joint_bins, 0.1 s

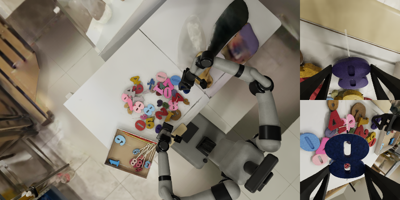R joints -71 45 -53 -76 -70 -78 0, 470 -148 201, 5 53 -85, -26 83 50, 62. L joints -67 55 -81 -108 -34 -25 -60, 362 128 24, 1 -2 -100, -23 97 -3, 68. Camera 517 95 1366, 3 -5 -100, -78 -63 0

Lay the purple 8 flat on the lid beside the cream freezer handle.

130 127 130 132 130 128 131 62 128 128 128 128 128 128 128 235
